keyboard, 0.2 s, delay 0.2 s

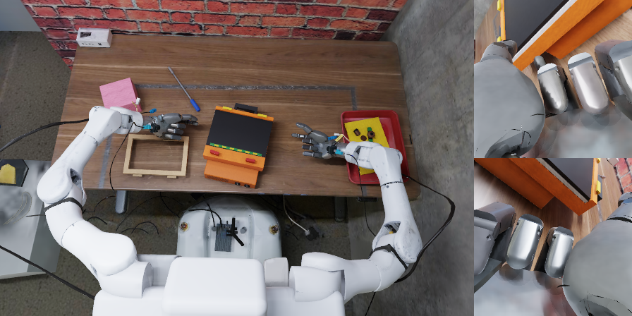R 234 1179 498, -92 1 38, 0 -100 1, 91, tips -33 -106 249, -33 -214 250, -3 -137 150, 18 -140 143, 34 -152 127. L -147 1178 543, 100 2 -4, -2 100 2, 27, tips -45 147 237, -44 181 236, -19 146 142, 0 150 132, 19 159 122. Camera 1306, 1 95 32, 100 -1 0

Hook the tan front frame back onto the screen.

R> z3 L> a12 r10 s14 i6 e4 j4 z3
